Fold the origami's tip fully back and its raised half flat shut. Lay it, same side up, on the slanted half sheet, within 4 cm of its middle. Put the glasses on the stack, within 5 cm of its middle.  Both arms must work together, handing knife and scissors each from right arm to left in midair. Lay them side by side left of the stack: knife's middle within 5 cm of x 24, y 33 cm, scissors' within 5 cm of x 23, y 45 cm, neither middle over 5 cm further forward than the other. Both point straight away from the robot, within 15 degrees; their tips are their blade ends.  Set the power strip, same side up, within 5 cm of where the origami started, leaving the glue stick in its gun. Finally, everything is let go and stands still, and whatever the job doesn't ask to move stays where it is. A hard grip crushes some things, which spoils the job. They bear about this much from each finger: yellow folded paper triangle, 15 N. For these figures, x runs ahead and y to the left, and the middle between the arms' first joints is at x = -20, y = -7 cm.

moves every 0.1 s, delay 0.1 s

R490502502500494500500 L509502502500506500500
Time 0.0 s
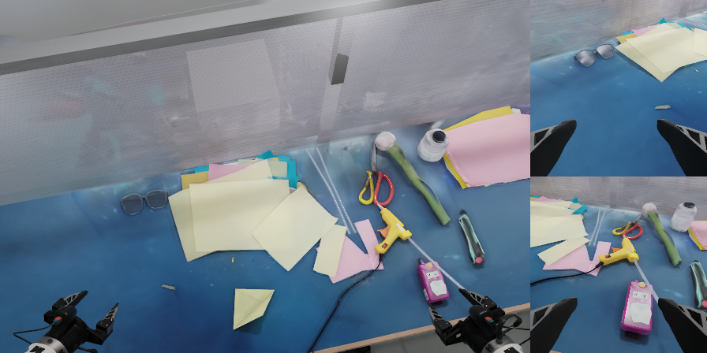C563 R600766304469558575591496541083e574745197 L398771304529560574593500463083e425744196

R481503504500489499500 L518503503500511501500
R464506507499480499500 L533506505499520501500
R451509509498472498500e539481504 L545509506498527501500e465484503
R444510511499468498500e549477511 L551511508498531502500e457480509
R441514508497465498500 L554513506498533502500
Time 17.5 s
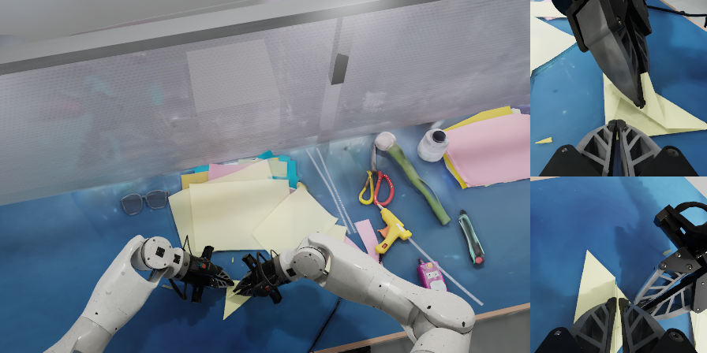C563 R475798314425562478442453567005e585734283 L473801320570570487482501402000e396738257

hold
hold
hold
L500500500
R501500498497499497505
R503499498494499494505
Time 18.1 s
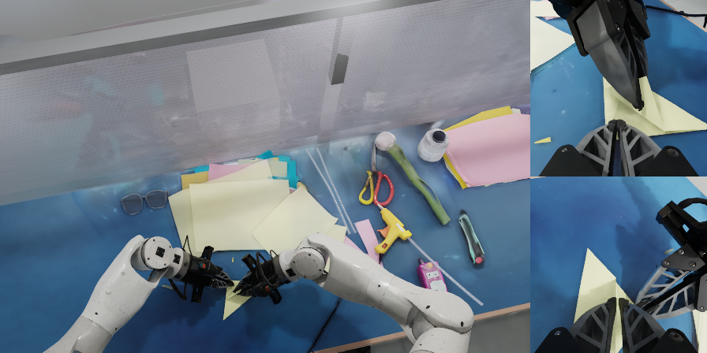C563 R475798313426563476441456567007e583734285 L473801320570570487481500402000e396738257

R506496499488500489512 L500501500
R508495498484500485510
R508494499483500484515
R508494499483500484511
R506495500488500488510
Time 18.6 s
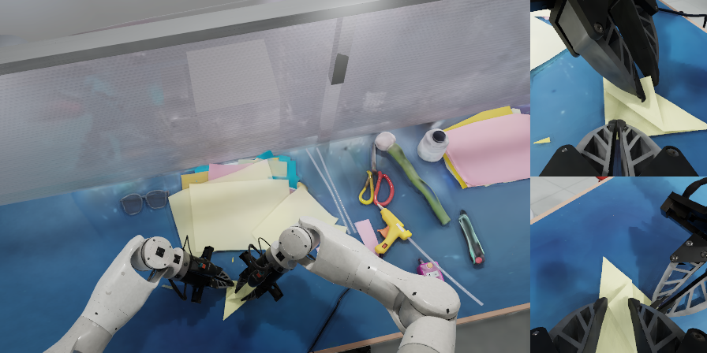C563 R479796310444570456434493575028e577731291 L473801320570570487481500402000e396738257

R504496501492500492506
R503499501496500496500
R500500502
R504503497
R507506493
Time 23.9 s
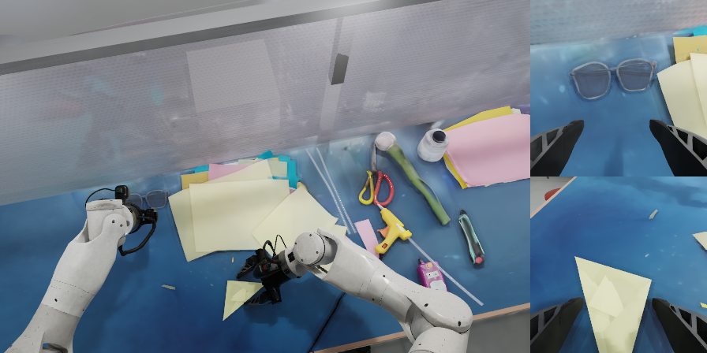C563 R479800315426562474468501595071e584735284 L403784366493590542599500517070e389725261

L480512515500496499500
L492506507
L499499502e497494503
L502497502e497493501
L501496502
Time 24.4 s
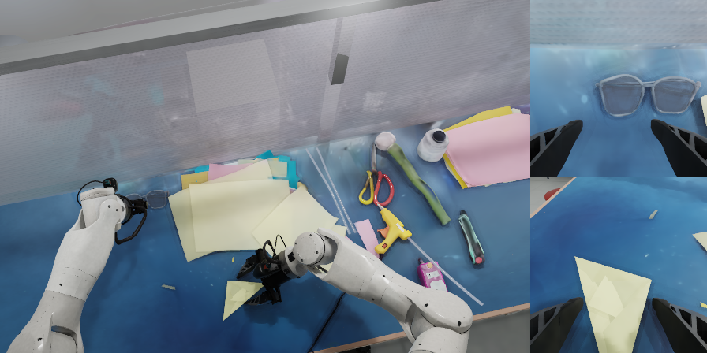C563 R479800315426561474468501595071e584735284 L398787369491591541598500520070e392726266

L502497502
L502497502
L502498501
L501498501
hold
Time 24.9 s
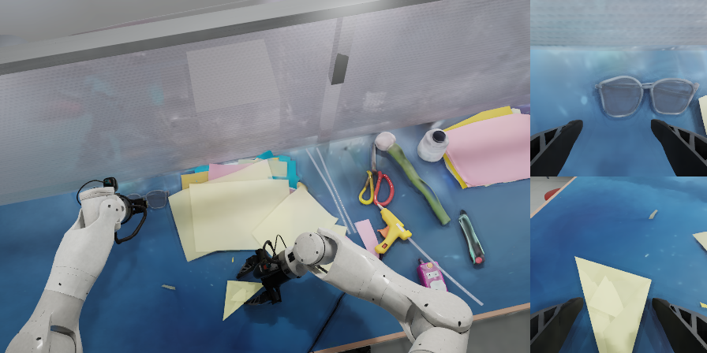C563 R479800315426561474468501595071e584735284 L398787370492591541598500520070e392725267

hold
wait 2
R499501499500499500500
R499501498
R499502498
R500503498
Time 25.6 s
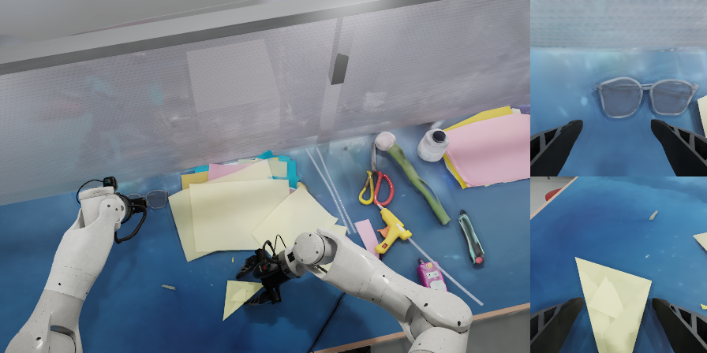C563 R479800315425561474467501594071e584735284 L398786370492591542598499520070e392725267

R500503498
R500503499
R500504499
R500504499
R500504498
R500503498
R499503498
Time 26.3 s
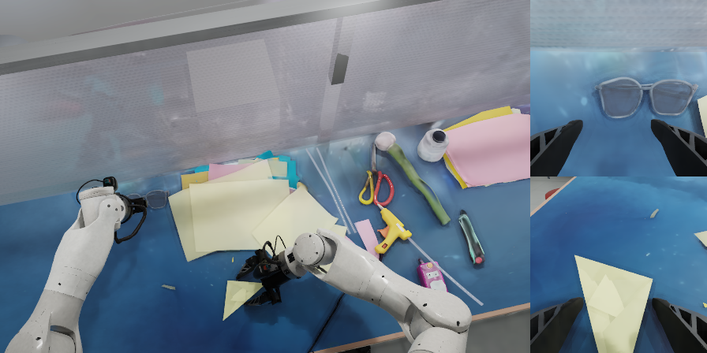C563 R479801315425561474467501594071e584735284 L398786370492591542598499520070e392725267

R499504499
R500504499
R500500500
hold
hold
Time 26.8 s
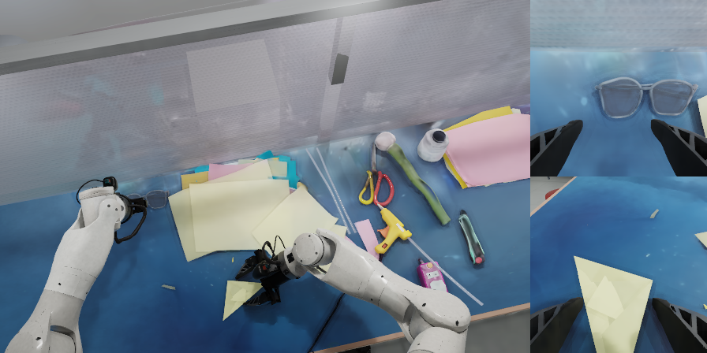C563 R479801315425561474467501595071e583735284 L398786370492591542598499520070e392726267

hold
hold
R500501500500500501495 L500508507500502500500
R500501500500500501495 L499516513500503501500
R500502500500500500494 L498525514499503501500
R500501500500500500494 L497528516e509496519
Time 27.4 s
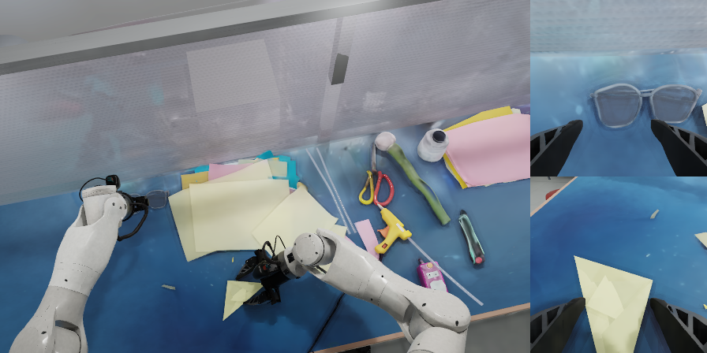C563 R479801315425561473467501594065e583735284 L398792375493590543599500516070e394726270

R500501500500500500494 L497525512e506494517
R500501500500500500494 L495518509
R500501500500500500495 L497510504
L499504500
R501501500500500500495
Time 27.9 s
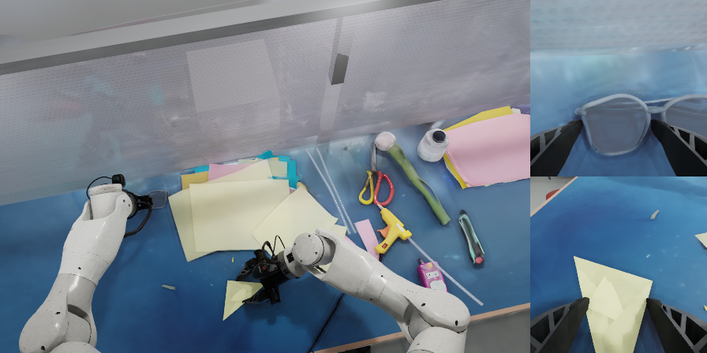C563 R479801315425561473467501594059e583735284 L397800379493590542599500516070e397726276

R501501500500500500495
R501501500500500500507
hold
hold
hold
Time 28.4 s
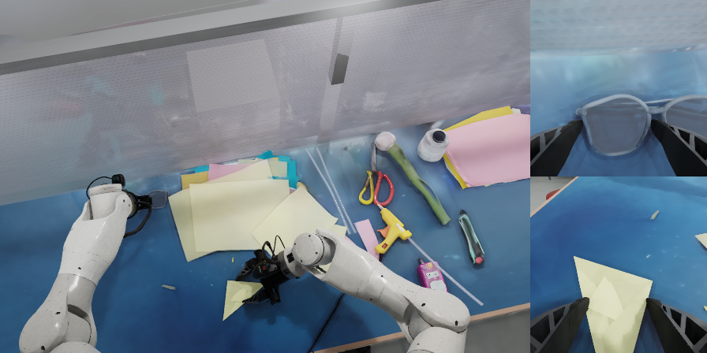C563 R479801315425561473467500594059e583735284 L397800379493590542599500516069e397726276

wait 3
L500500500500501500495
L500500500500501500495
L500500500500500500494
L499500500500500500494
L500499500500500499494
L500499500500500499494
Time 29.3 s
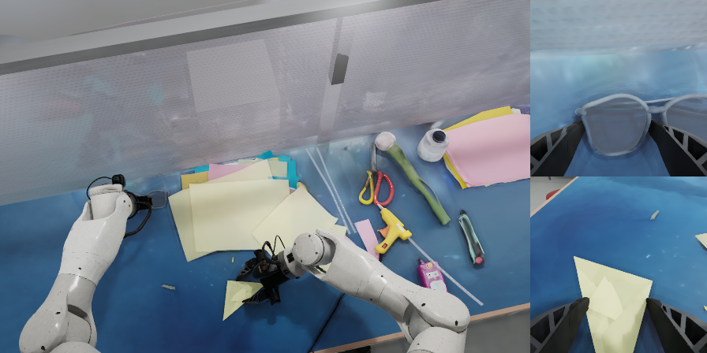C563 R479801315425561473467500594059e583735284 L397800378493590542599500516060e397726276

L500500500500500500494
L500500501500500500494
L500500501500500500494
L500500500500500500495
L501500500500500500495
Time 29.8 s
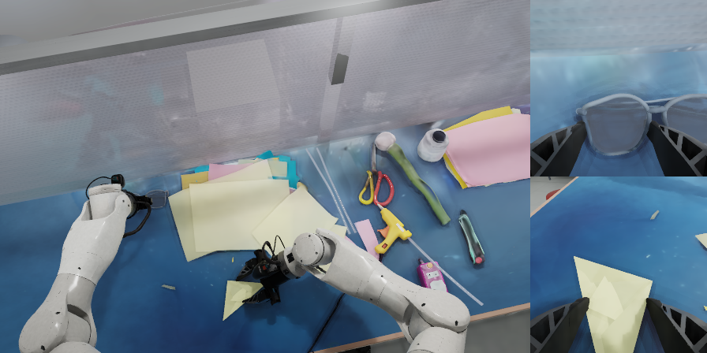C563 R479801315425561473467500594059e584735284 L397800379493590542599500516055e397725275

R501490500 L501491500500500500507
R501479500 L501482500
R510468515501508501500 L507468501
R520465529501516501500 L516461501501501500500
R534478543501525500500 L540473502501503500500e498492504
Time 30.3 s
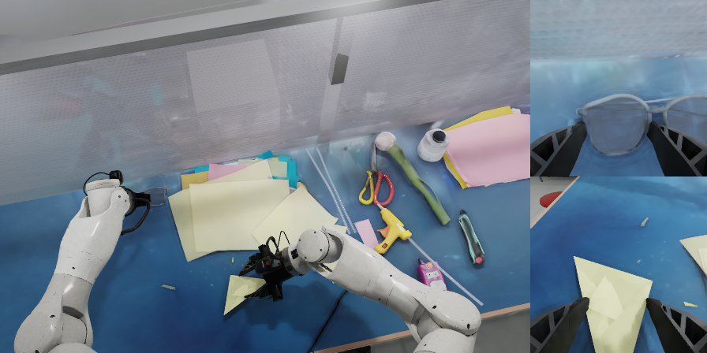C563 R486791323422561487484501599059e591733279 L402788378493591542599500516055e397725276

R541489551501531500500 L558490501501504500500e505498509
R546497552500533500500e521504470 L567499498500505500500
R545496552501533501500e514508472 L566499498500504500500
R545495552500533501500 L566499498501504500500
R545496552500532501500 L566499498501504499500
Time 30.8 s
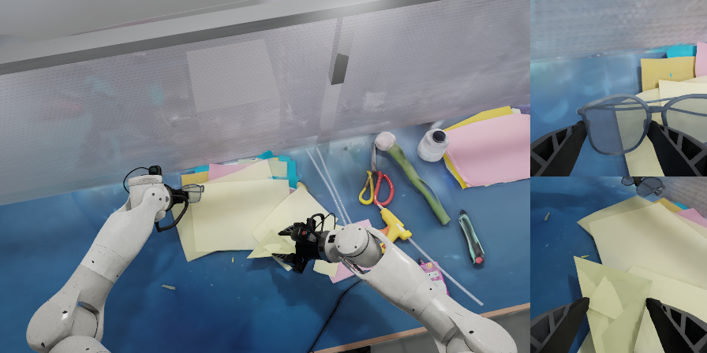C563 R508790349428562531540500592058e599732270 L432786377495590542600501510055e402727281

R534504540501524501500 L564500498500504499500
R525515528500517500500 L562500498500504500500
R511519513499509501500 L545508499e519503514
R502520504e491513497 L530517499e513501509
R499512500e493509497 L510520500
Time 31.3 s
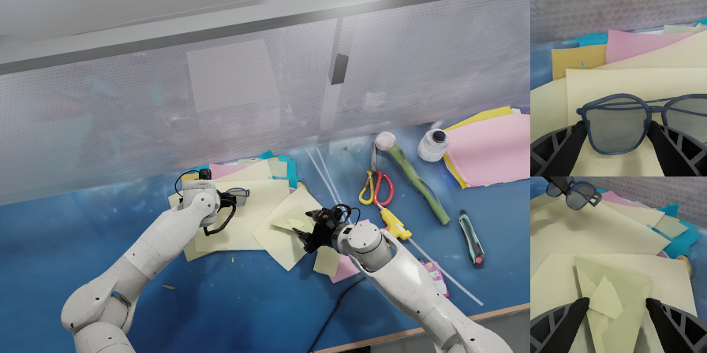C563 R519797362439562549563500578058e599736266 L459790376498590543600500505055e412731287

R498502500 L503520500
R499497502501500500514 L497513500
R498497501501500500514 L500506498
R498497501501500501508
R498497500
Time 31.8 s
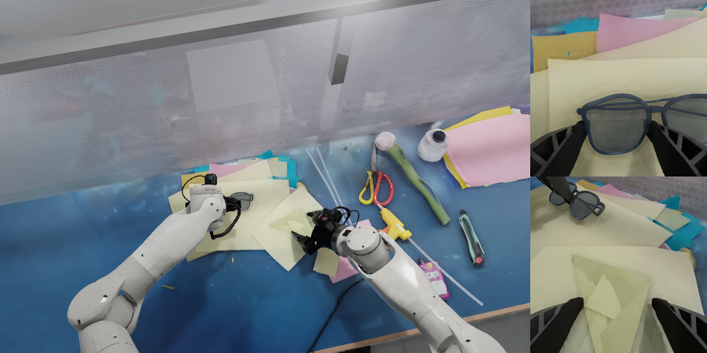C563 R519798362439562550563500578071e598737265 L460795376498590543600500505055e414732288

R499498500
hold
R499489500 L500501500500501500514
R500479500 L499501500500501500513
R517471498500503500500 L499493496500500500507
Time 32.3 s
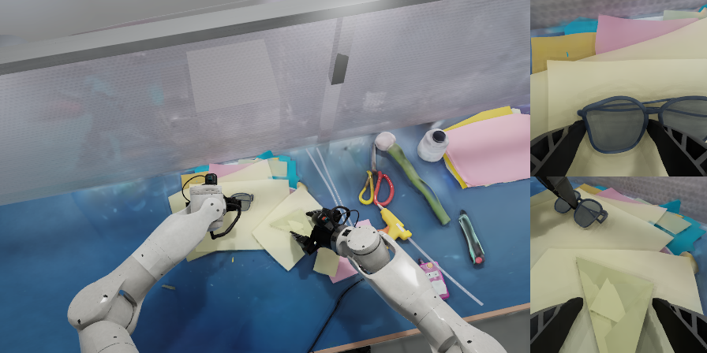C563 R519794361439562549563500578071e600735263 L460795376498590543600500504067e414732288

R532467495500506499500 L499484492
R551479489500509499500 L507468490501498500500
R561491485500511500500 L512457489503496500500
R568499483499512498500e524475461 L525446493506493500495
R567498482498512499500e521471464 L531443496508489500495e512482521
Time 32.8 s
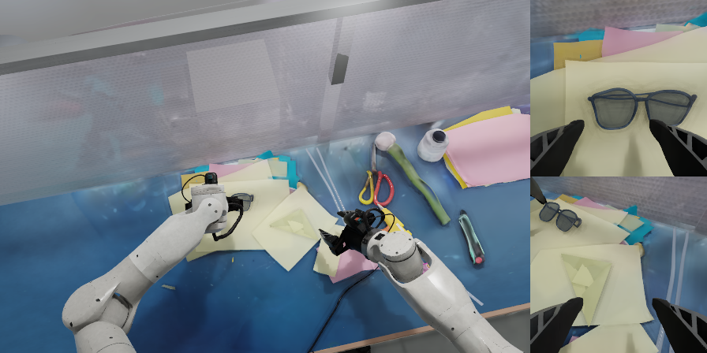C563 R549784355450562560577501564071e613720250 L465776371492589546599501516064e414724292

R567498482498513500495 L534447498508490499494e505450532
R568499483499513498495 L527452499507491501494
R567499482499512498500 L515463501506493503494
R568500481498512498500 L512474500504496502500e508457515
R569501482497512498500 L505488500
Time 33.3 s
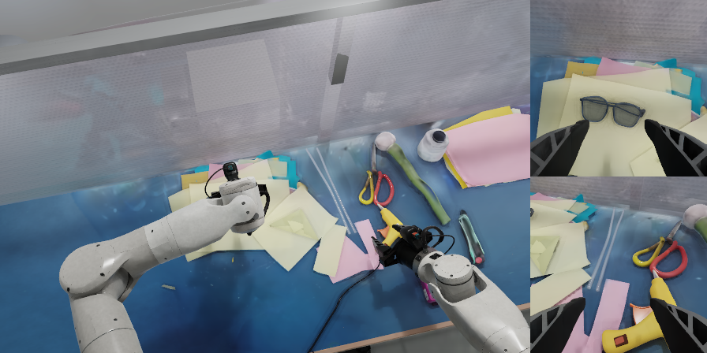C563 R580782348464563569589501546067e620699241 L476758369484585551596500529056e417707301

R569501481497512498500 L502494503
R570501480498512497500e494452511 Le499484501
R570501480498512497500e494464509 Le499479502
R570503480497512498495 L498496503
R570502481497512499495 L499498501
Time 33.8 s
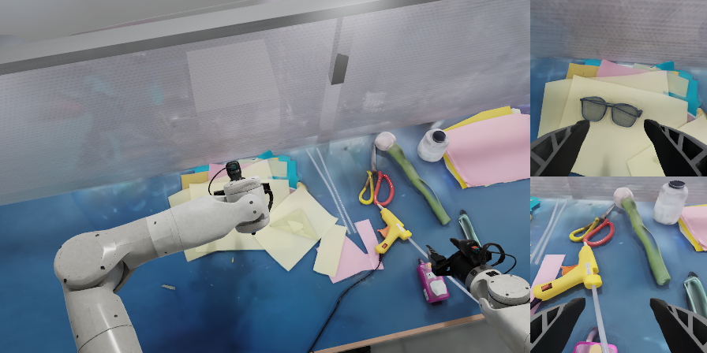C563 R615781339480566573597501525065e619679244 L477757369484584552596500529056e418698303

R565507484499510498500
R560514486500507498500 Le500476501
R541519488499504499500 Le501472502
R528517492 L498497503
R513509497
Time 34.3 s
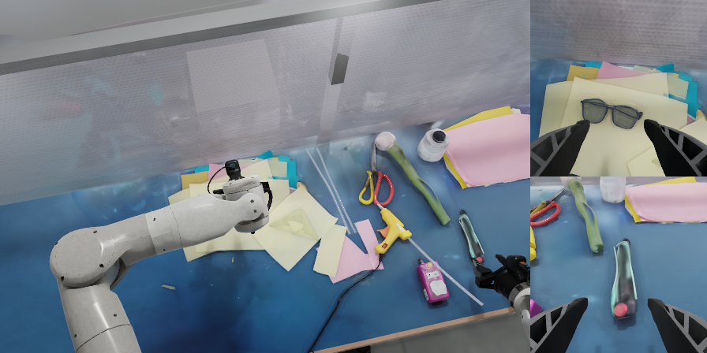C563 R640788333489567573599500515062e620682243 L476757370484584552596500529056e418693303

R506502500 Le501489500
Le501488500
hold
hold
hold
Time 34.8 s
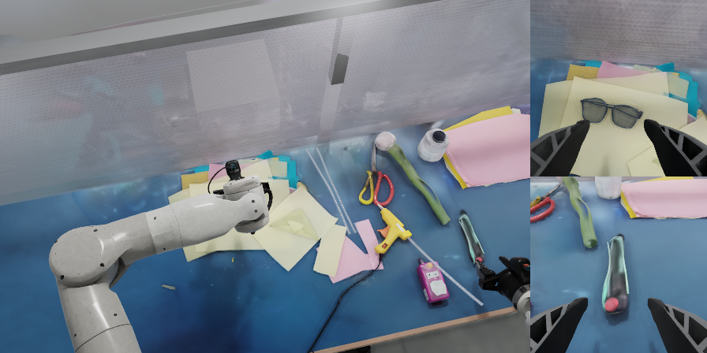C563 R641788333489567574599500514062e620684242 L476757370484584552596500529056e418692304

hold
hold
hold
hold
hold
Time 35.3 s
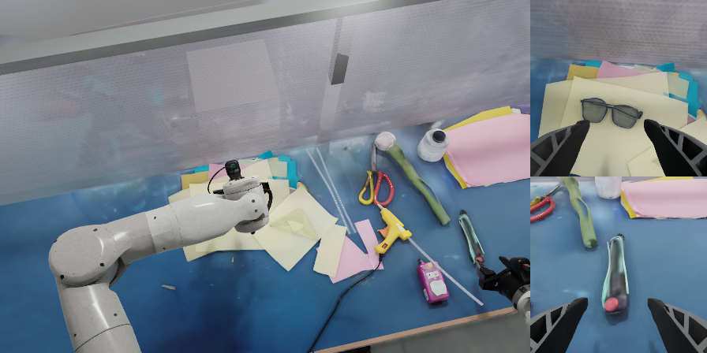C563 R641788333489567573599500515061e620688242 L476757370484584552596500529056e418691304

R499504505500500500495
R497509510500500500495
R496514517501501501494
R496517523501502501494
R497514524501502500494
R498509522502501500495
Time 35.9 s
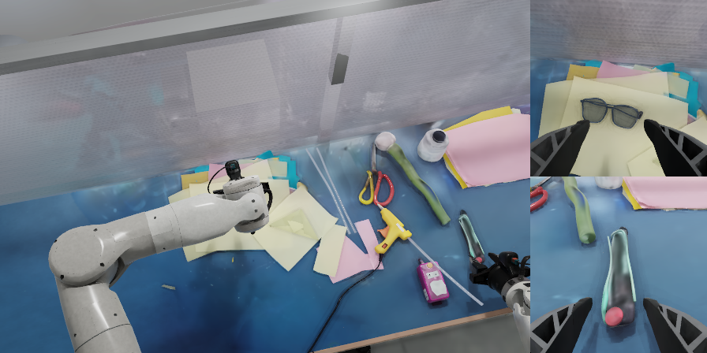C563 R639797341490568573599500514051e620700240 L476757370484584552596500529056e418691304

R499507518
R499506515
R500501509
R501498504
R501498502
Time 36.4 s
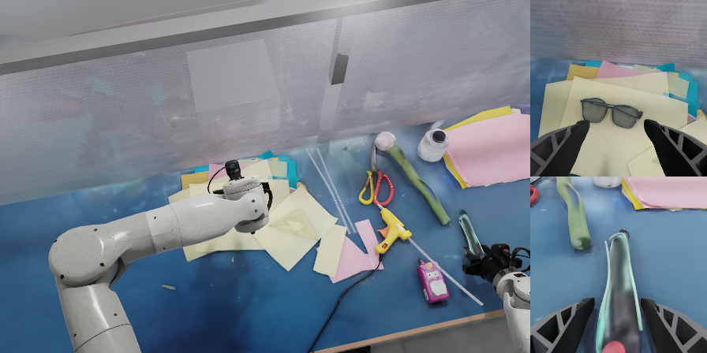C563 R638800345490567573599500513049e619709240 L476757370484584552596500529056e418691304

R500498502
hold
hold
R500499501500500500460
R500500501500500500460
R500500500500500500466
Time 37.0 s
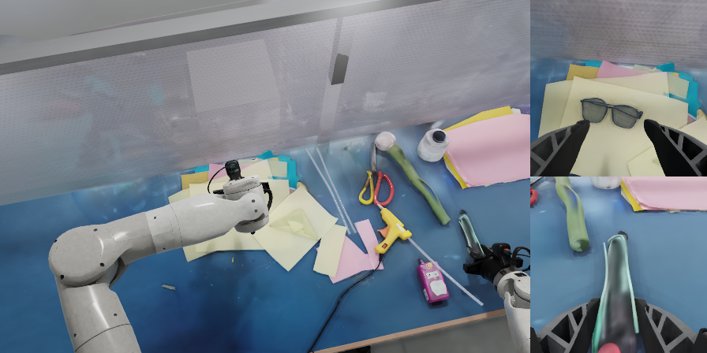C563 R639799346490567574599500513032e619709240 L476757370484584552596500529056e418691304

R500500500500500500469
R500500500500500500469
R500500500500500500469
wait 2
R500490500
R500479500
R488466502
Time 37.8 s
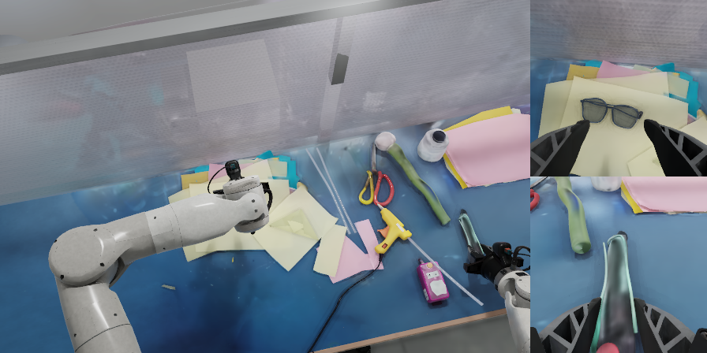C563 R639795345490567574599500513032e619704240 L476757370484584552596500529056e418690304

R474460504500498500490 Le502483500
R449474506499495500490 Le503480500
R434492507498495499490 L498497501
R424498507497494501490
R426491512499494501490
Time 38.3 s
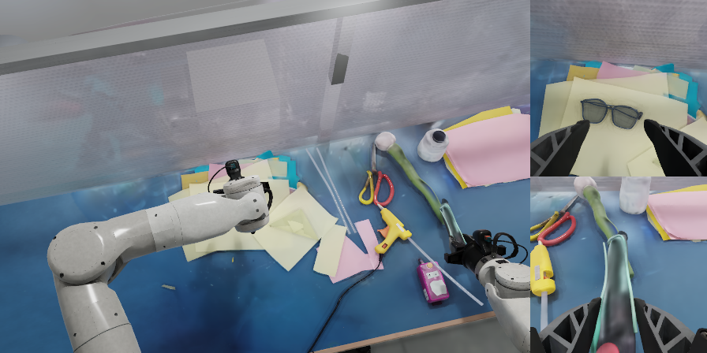C563 R611784349487570571598499518032e620695241 L476757370484584552596500529056e419686304

R426489513500495501490 Le504482500
R426490513500495501490 Le505480500
R426489514501494501490 L499497502
R427488514501495501490
R427488513501496501490e478566510
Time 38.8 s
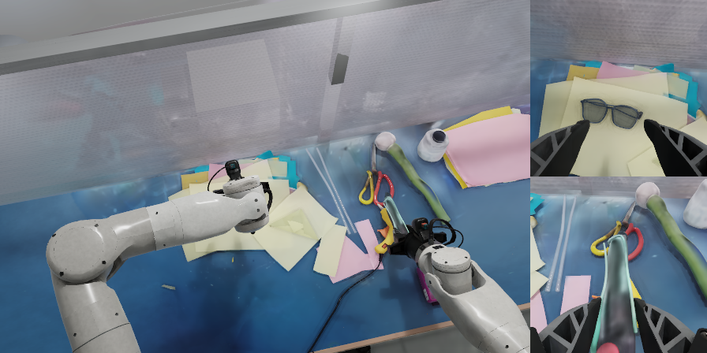C563 R578782354483571568597499526032e617712243 L476757370484584552596500529056e420682304

R426490511501496501490e471563517 Le504487499
R427490509502498502490 L510500500e512487503
R427493507502498501490 L518498501
R425495505508498504490 L535500499
R426495506515498506490 L548500500
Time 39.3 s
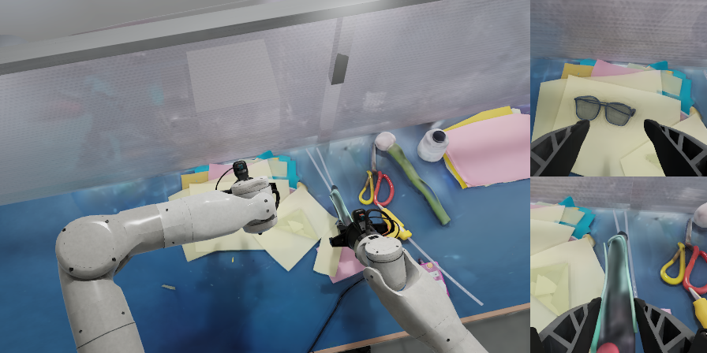C563 R537778359478564574596499529032e600740250 L488757369484584552596500529056e430681306

R430500503521498507490 L555501499
R435501503525499508490 L552501501
R452506499518499507490 L539501501
R467506499511499505490 L526500502
R485503501506500502490e487510496 L511500502
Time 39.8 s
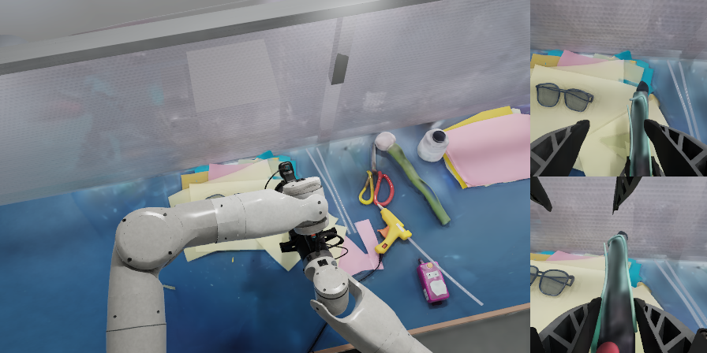C563 R513777362472533590596500529032e589750250 L508757369484584552596500529056e447683310

R495503499e493505496 L503500500
R501501500
hold
hold
hold
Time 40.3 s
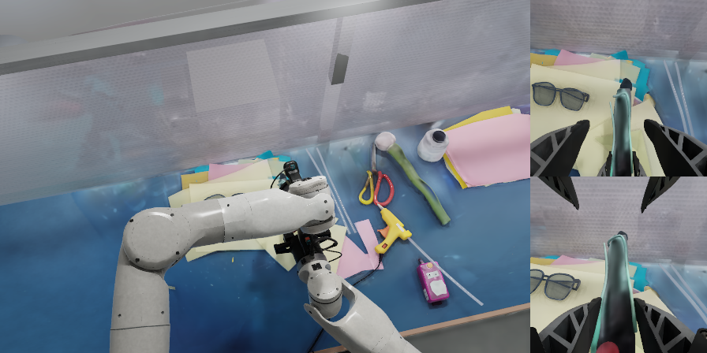C563 R512778361472532590595500530032e587752250 L509757369484584552596500529056e449683310

hold
hold
hold
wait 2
L500506504
L500512508
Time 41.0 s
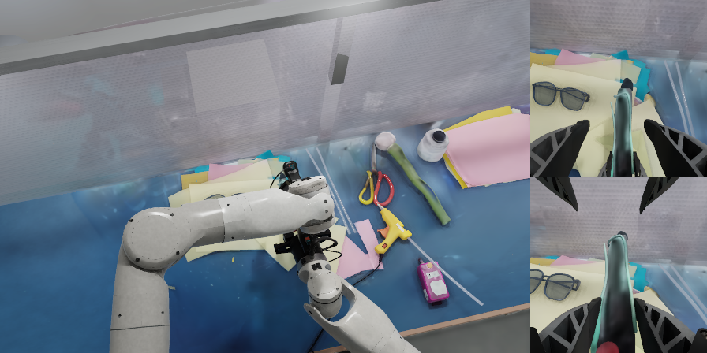C563 R512778361472532590596500530032e587752250 L509758370484584552596499529056e450684310

L498521513500501501500
L498527517
L496525515
L496520513
L496516510
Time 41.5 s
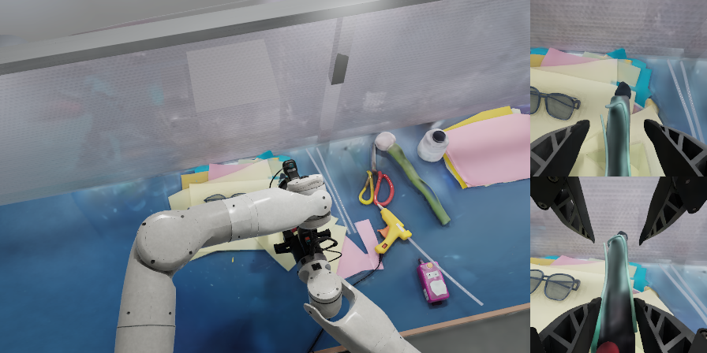C563 R512778361472532590596500530032e587752250 L509768377485583553596500528056e453689311

L496515508
L498508505500500501460
L499503501500500501460
L499501500500501500460
L498501500499500500476
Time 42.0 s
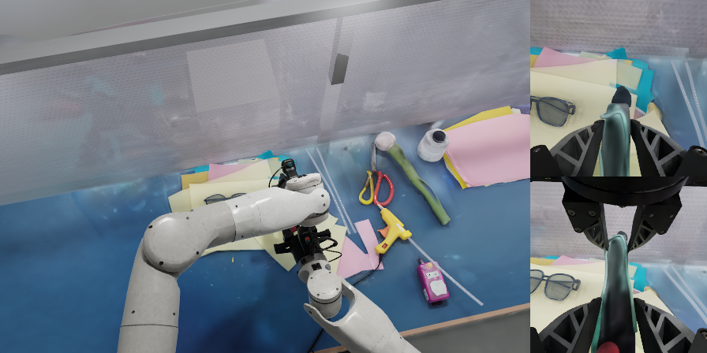C563 R512778361472532590595500530032e587752250 L508771379485583553596500528025e454692311

L499501500499500500476
L499501500500500500476
hold
hold
hold
